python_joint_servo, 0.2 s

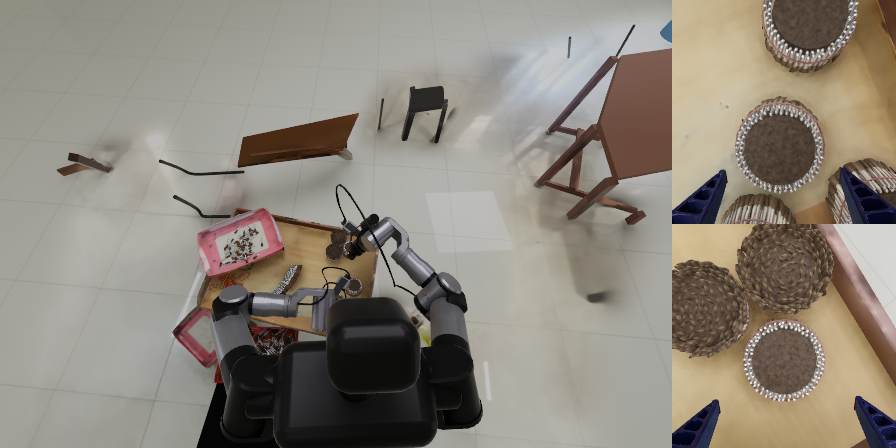R joints -59 -27 40 -69 -52 74 -96, 500 -77 86, 26 27 -93, 71 -71 0, 88. L joints -56 38 -76 -122 35 81 28, 271 17 69, 27 -20 -94, -58 -82 0, 75. Camera 27 40 1240, 45 -3 -89, -5 -100 1
right.servo_j([-1.028, -0.474, 0.691, -1.200, -0.900, 1.288, -1.673])
right.gripper.move(0.088)
left.servo_j([-0.976, 0.659, -1.320, -2.123, 0.619, 1.418, 0.493])
left.gripper.move(0.075)

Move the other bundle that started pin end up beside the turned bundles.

right.servo_j([-1.027, -0.474, 0.691, -1.201, -0.900, 1.288, -1.672])
left.servo_j([-0.975, 0.670, -1.296, -2.167, 0.634, 1.458, 0.487])
left.gripper.move(0.076)
